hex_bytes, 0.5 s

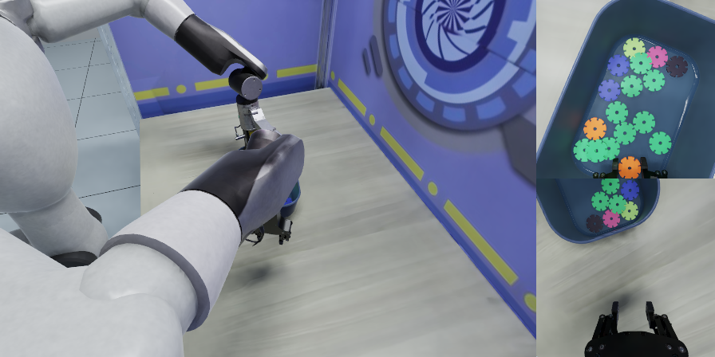R -8 576 400, 4 98 18, 97 0 -23, 39. L -48 663 704, 8 98 -16, -88 -1 -48, 32. Camera 681, -2 71 70, 100 2 0

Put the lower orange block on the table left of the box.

8008008008008008006B08527EB6478028037FE976
